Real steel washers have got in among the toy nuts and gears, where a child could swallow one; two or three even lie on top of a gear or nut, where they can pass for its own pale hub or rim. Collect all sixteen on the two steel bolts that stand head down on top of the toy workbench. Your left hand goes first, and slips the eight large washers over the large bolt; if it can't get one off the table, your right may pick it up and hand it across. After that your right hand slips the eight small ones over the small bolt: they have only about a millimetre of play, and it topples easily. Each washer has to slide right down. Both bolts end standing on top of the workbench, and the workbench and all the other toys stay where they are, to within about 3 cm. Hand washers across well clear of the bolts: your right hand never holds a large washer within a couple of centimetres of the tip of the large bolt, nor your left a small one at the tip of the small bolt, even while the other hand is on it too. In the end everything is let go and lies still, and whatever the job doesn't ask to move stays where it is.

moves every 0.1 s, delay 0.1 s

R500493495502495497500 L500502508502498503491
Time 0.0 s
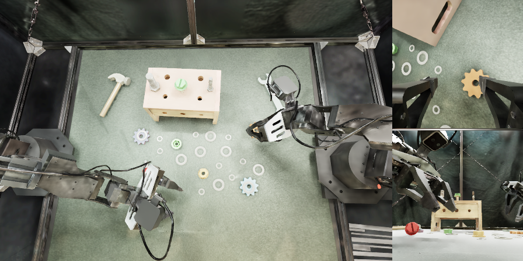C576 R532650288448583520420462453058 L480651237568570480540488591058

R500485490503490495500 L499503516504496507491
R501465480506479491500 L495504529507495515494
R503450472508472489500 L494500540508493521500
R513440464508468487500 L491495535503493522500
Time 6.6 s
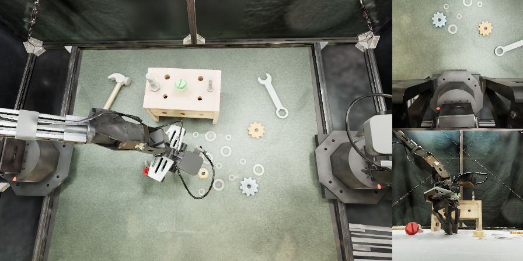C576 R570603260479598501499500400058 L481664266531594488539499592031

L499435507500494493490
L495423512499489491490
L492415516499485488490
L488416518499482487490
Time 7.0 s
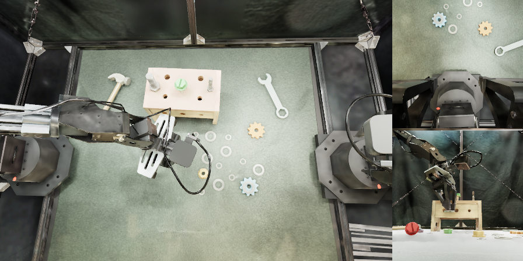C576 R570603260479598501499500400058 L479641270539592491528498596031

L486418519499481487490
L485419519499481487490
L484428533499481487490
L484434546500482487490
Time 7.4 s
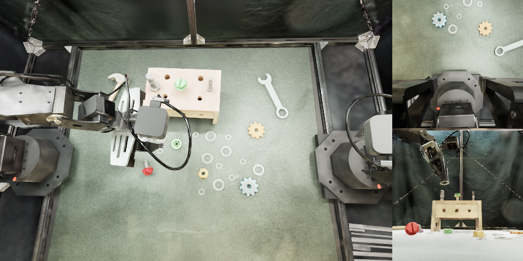C576 R570603260479598501499500400058 L473619277551586499507498600031

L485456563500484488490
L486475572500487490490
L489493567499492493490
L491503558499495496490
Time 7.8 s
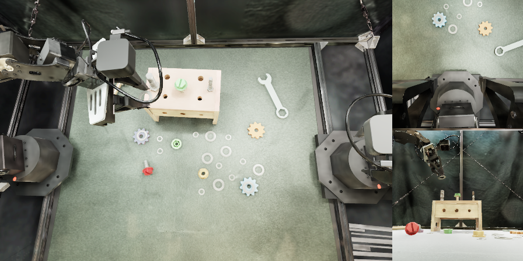C576 R570603260479598501499500400058 L467607299559580508490497599031

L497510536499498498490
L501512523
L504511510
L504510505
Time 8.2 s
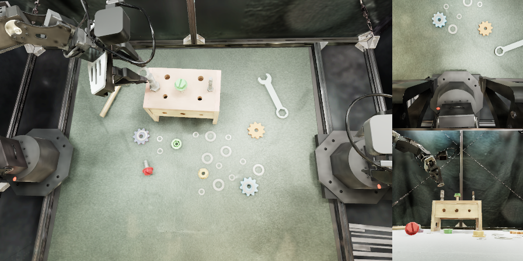C576 R570603260479598501499500400058 L465611312561579510487498599031

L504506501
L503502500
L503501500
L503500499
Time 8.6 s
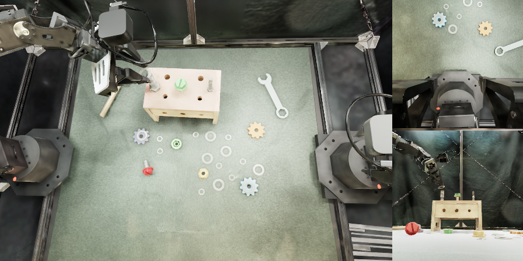C576 R570603260479598501499500400058 L465612313561579510486498599031

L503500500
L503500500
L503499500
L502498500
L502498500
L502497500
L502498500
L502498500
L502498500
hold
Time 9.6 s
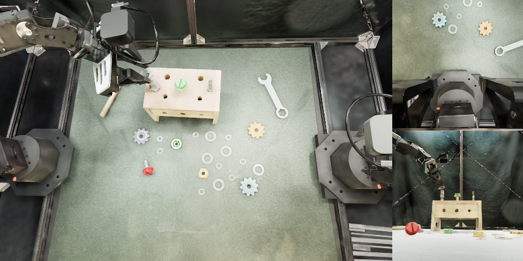C576 R570603260479598501499500400058 L465613313561579510486498599030

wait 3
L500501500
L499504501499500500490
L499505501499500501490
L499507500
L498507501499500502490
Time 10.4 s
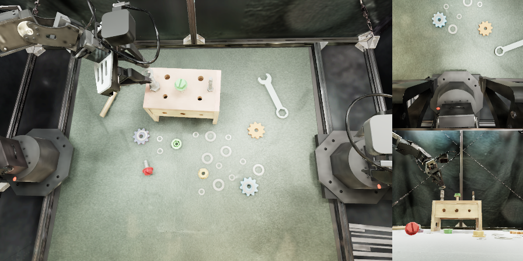C576 R570603260479598501499500400058 L466613313561578509487499599030

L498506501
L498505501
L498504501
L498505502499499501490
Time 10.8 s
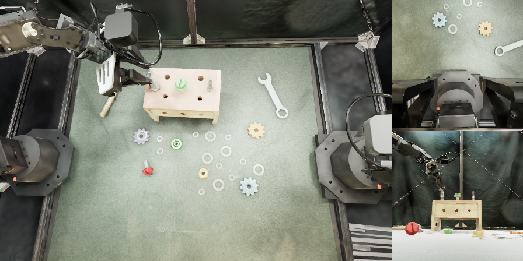C576 R570603260479598501499500400058 L466614313561579508487499599030

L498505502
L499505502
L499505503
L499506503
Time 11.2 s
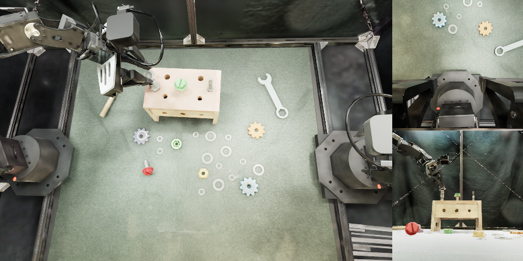C576 R570603260479598501499500400058 L466615313560579508487500599030

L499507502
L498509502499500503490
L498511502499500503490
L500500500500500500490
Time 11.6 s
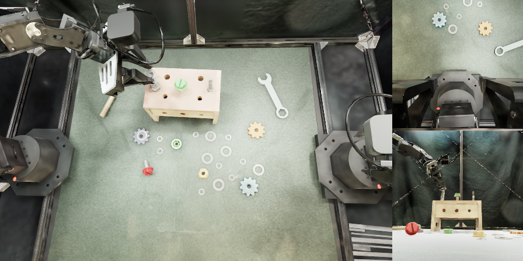C576 R570603260479598501499500400058 L467614313561579509486500599030

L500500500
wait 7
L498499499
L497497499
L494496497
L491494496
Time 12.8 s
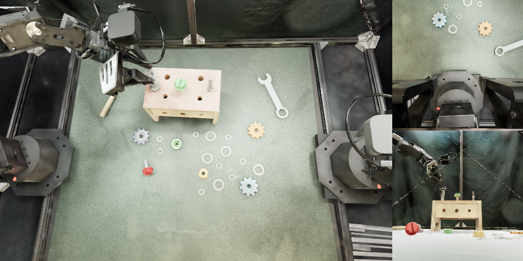C576 R570603260479598501499500400058 L467615313561579508487500599030

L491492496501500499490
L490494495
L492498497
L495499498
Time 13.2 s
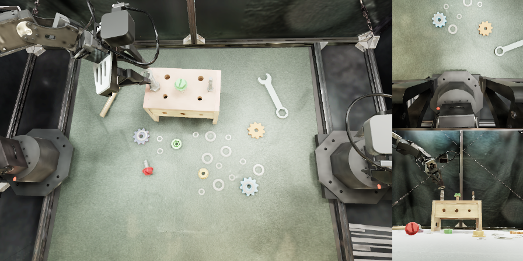C576 R570603260479598501499500400058 L465613312561579509487499599030

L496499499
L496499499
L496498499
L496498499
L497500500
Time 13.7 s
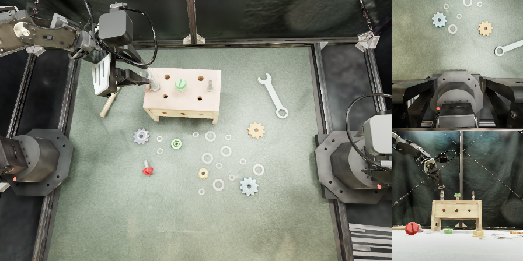C576 R570603260479598501499500400058 L465612312561578509487499599030

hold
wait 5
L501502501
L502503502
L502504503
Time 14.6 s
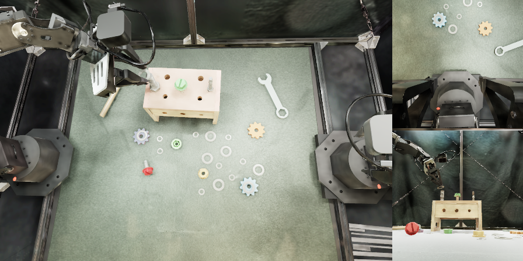C576 R570603260479598501499500400058 L464612312561578509487499599030

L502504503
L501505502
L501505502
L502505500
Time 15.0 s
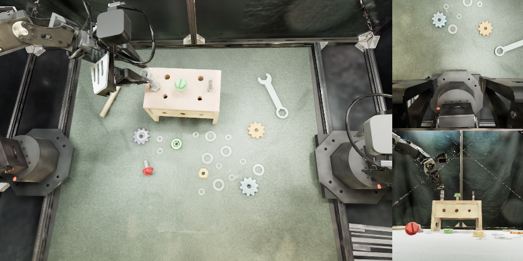C576 R570603260479598501499500400058 L464612313562578509486499599030

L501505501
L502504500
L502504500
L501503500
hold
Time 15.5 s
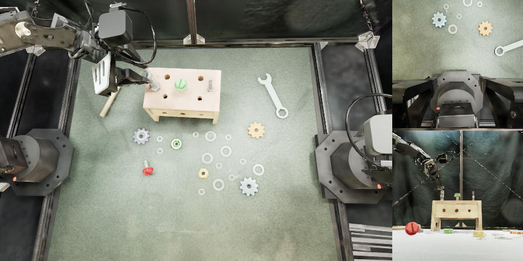C576 R570603260479598501499500400058 L465613313561578509486499599030

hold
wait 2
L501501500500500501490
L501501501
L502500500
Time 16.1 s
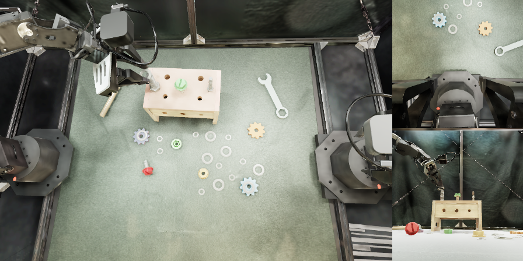C576 R570603260479598501499500400058 L464614313560579509487499599030

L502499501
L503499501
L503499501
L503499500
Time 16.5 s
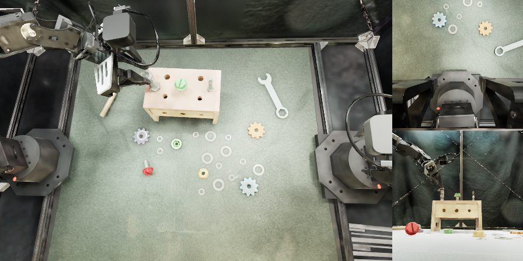C576 R570603260479598501499500400058 L465615313560579509487499599030

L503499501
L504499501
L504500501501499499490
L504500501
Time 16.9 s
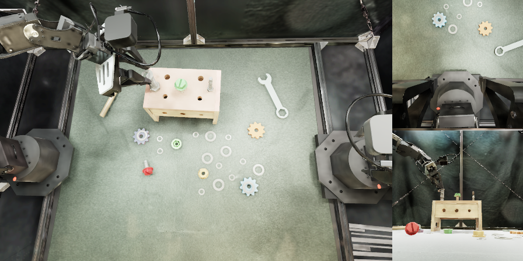C576 R570603260479598501499500400058 L465616314560579509486499599030

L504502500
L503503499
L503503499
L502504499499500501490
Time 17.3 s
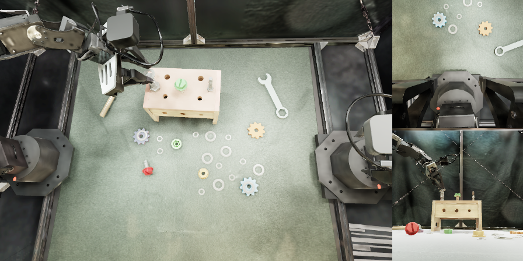C576 R570603260479598501499500400058 L466616315561579511485498599030

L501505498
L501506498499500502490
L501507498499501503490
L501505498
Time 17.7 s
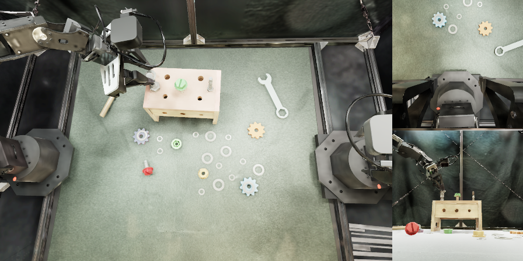C576 R570603260479598501499500400058 L466618315559580510486498599030

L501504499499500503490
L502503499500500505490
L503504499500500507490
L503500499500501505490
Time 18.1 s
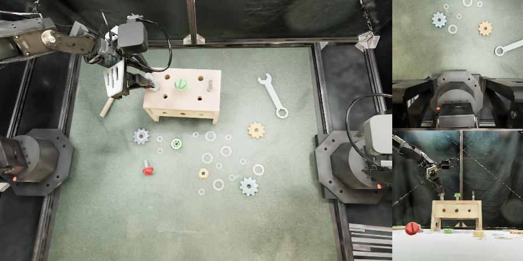C576 R570603260479598501499500400058 L466622314553584509486499599030

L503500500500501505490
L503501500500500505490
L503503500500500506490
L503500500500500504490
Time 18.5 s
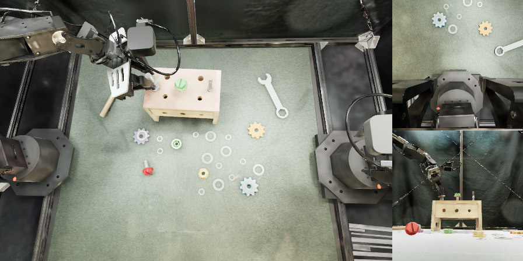C576 R570603260479598501499500400058 L465624314547588508486499599030

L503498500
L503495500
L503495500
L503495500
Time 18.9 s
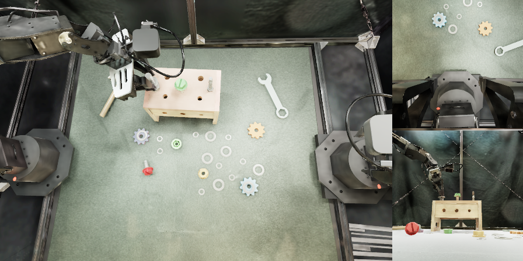C576 R570603260479598501499500400058 L465625314544589507486499599030

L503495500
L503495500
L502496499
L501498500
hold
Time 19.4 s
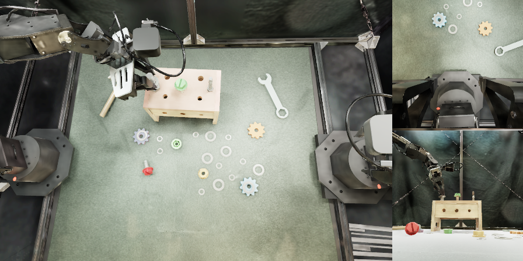C576 R570603260479598501499500400058 L466624314545589508486498599030

hold
hold
L500500500500500500520
L500500500500500500520
L500500500500500500514
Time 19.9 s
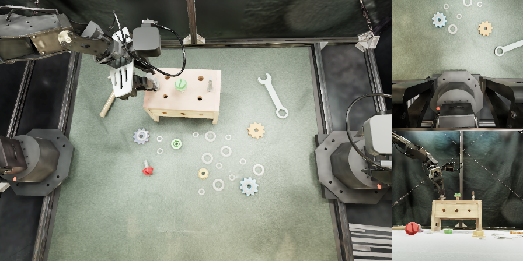C576 R570603260479598501499500400058 L466624314545589508486498599047

hold
hold
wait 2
L498492499
L496483499
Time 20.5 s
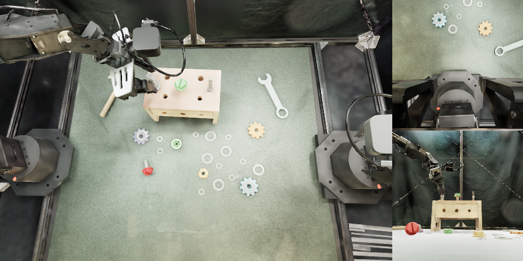C576 R570603260479598501499500400058 L466624314545589508486499599049

L499466495
L503453490
L523461476501502500500
L540474464501504500500
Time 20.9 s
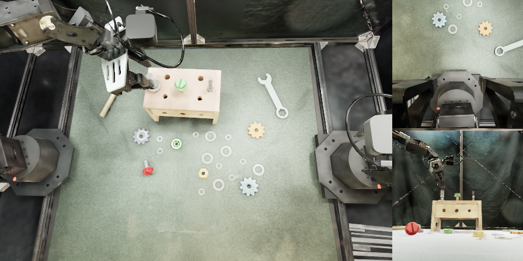C576 R570603260479598501499500400058 L468611311545589508485499599049

L546502454501506502500
L544523452501508504500
L537539453501509505500
L532545455501509504500
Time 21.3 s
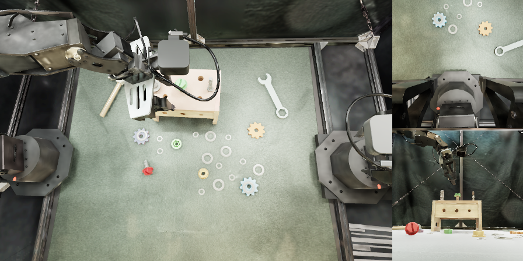C576 R570603260479598501499500400058 L482614296543590505493498600049

L528549455500509504500
L526552456500509505500
L525553455500509505500
L527551455501508504500
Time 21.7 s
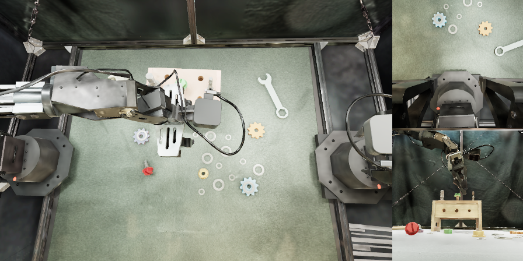C576 R570603260479598501499500400058 L493634277537593500505498600049

L525545459501506503500
L523540463501505502500
L517530472
L513522480
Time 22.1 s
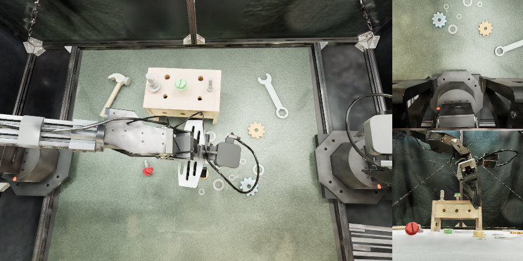C576 R570603260479598501499500400058 L500647265533594498511498599049

L510512489
L507508493
L504503496
L502501498
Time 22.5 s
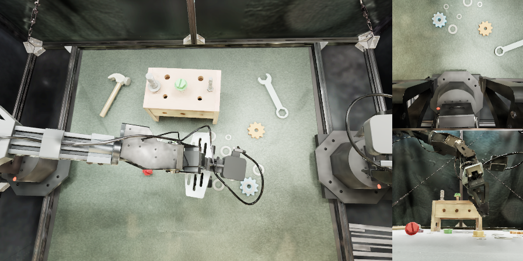C576 R570603260479598501499500400058 L503653260533594498511498599049

L501499500
L501498500
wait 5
L503501494
L507504488
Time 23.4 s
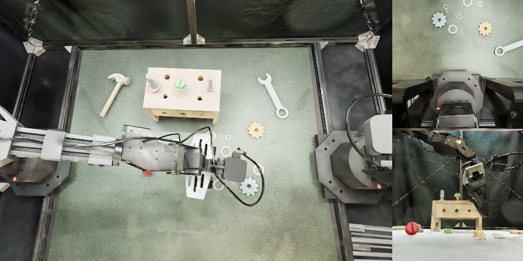C576 R570603260479598501499500400058 L504653260534594498511498599049

L512511478
L515516471
L512518474
L508520481
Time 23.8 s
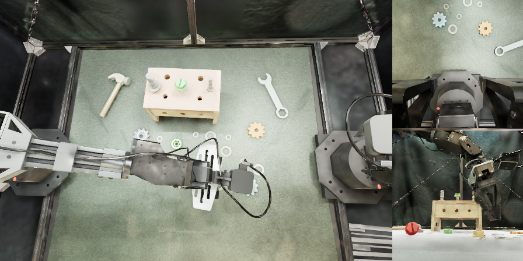C576 R570603260479598501499500400058 L508656252534594498511498599049

L505518491
L503515498
L501513501
L500511501
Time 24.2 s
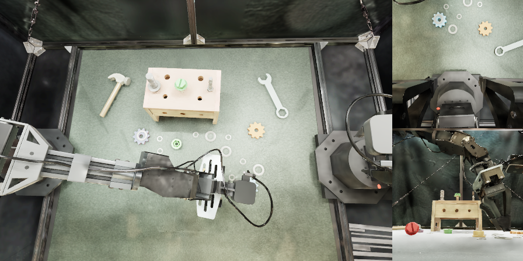C576 R570603260479598501499500400058 L509661248534594498512498599049

L499511501
L498511501
L497508502
L497507502
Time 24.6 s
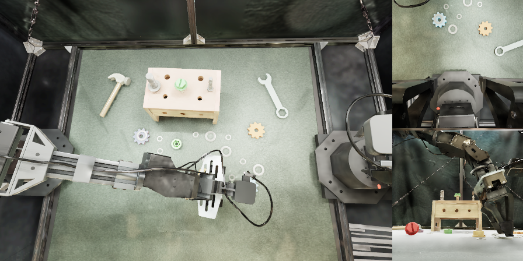C576 R570603260479598501499500400058 L510663248535594498512498599049

L496507502
L496506502
L496505502
L496506502
L495506502
L496505502
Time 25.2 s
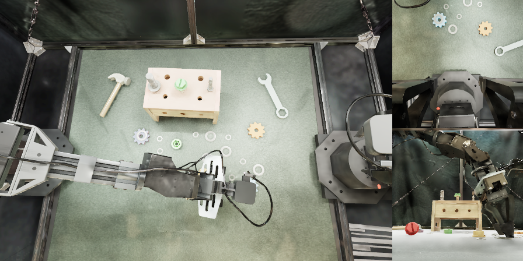C576 R570603260479598501499500400058 L510664248535594498512498599049

L497503502
L498502501
hold
hold
L499501500500500500472
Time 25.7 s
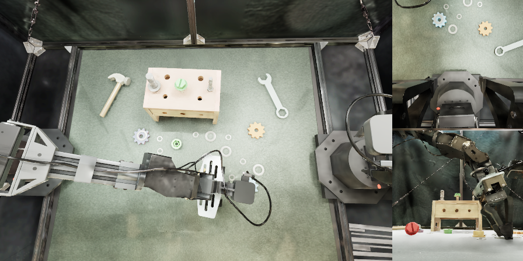C576 R570603260479598501499500400058 L510665248534594498512498599049

L499501500500500500472
L498502501500500500483
L499501502500500500491
L498502502500500501491
